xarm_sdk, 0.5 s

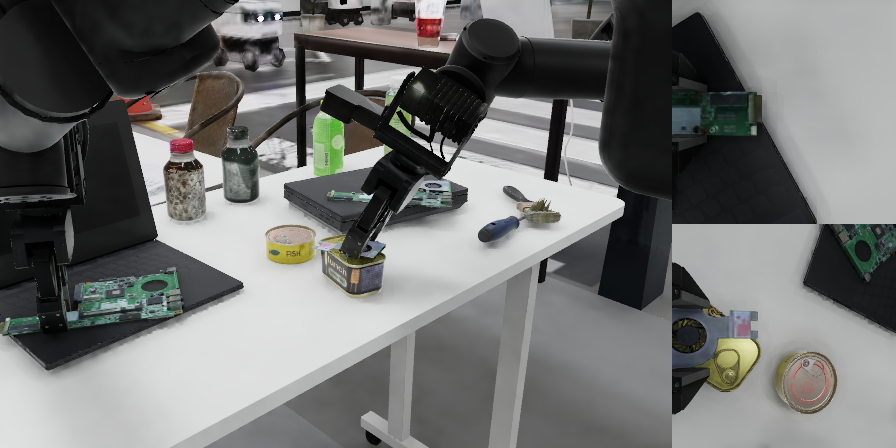R 374 -4 66, 40 21 -89, 42 -91 -3, 50. L 527 343 26, 1 1 -100, 90 -44 0, 36. Camera -190 567 413, 68 -63 -37, -68 -73 0
right.set_servo_cartesian([373.8, -4.0, 66.4, -178.3, -26.7, 23.8])
right.set_gripper_position(401)
left.set_servo_cartesian([526.8, 343.0, 26.1, 180.0, -0.8, 63.7])
left.set_gripper_position(290)

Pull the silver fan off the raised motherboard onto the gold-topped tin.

right.set_servo_cartesian([373.0, -2.7, 66.3, -178.2, -26.8, 24.0])
right.set_gripper_position(486)
left.set_servo_cartesian([526.4, 342.7, 26.1, 179.9, -0.8, 63.9])
left.set_gripper_position(430)
